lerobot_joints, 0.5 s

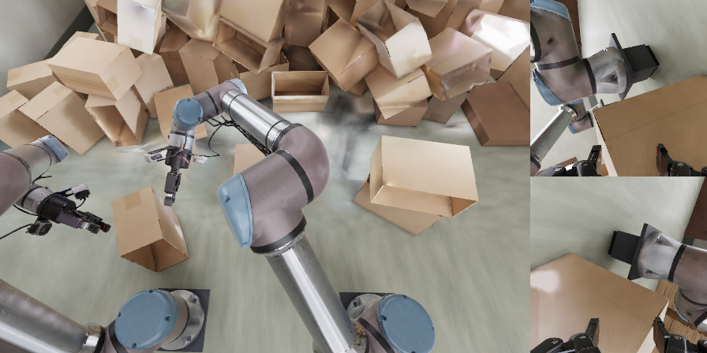R joints 126 -39 54 -57 -49 -81, 322 335 248, -84 20 -50, -53 -26 81, 58. L joints 133 -59 96 -57 -115 99, 232 526 246, -33 -90 -30, 37 17 -91, 59. Camera -6 -6 960, 51 4 -86, 2 -100 -4
{"right_j1.pos": 125.9, "right_j2.pos": -39.0, "right_j3.pos": 54.4, "right_j4.pos": -56.6, "right_j5.pos": -49.3, "right_j6.pos": -81.1, "right_grip.pos": 66, "left_j1.pos": 133.2, "left_j2.pos": -59.3, "left_j3.pos": 96.3, "left_j4.pos": -56.6, "left_j5.pos": -115.0, "left_j6.pos": 99.0, "left_grip.pos": 67}

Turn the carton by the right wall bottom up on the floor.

{"right_j1.pos": 127.2, "right_j2.pos": -32.2, "right_j3.pos": 58.0, "right_j4.pos": -67.6, "right_j5.pos": -48.3, "right_j6.pos": -79.9, "right_grip.pos": 67, "left_j1.pos": 131.3, "left_j2.pos": -50.0, "left_j3.pos": 100.9, "left_j4.pos": -70.9, "left_j5.pos": -116.7, "left_j6.pos": 98.2, "left_grip.pos": 66}
